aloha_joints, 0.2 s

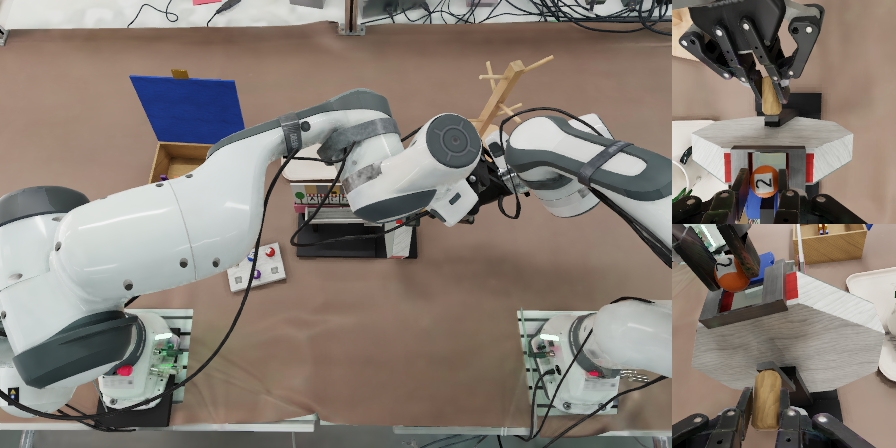R joints 0 -22 36 -157 79 129 -109, 282 -181 205, -12 67 -73, 98 -1 -17, 23. L joints -86 22 19 -90 2 115 21, 269 -101 286, 20 0 -98, -98 0 -20, 25. Camera -43 27 1046, 32 1 -95, 0 -100 -1
[-1.496, 0.387, 0.334, -1.578, 0.041, 2.014, 0.359, 0.29, -0.003, -0.378, 0.630, -2.742, 1.372, 2.252, -1.903, 0.27]

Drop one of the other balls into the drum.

[-1.482, 0.405, 0.323, -1.565, 0.020, 2.017, 0.386, 0.00, 0.003, -0.398, 0.628, -2.749, 1.373, 2.243, -1.888, 0.00]
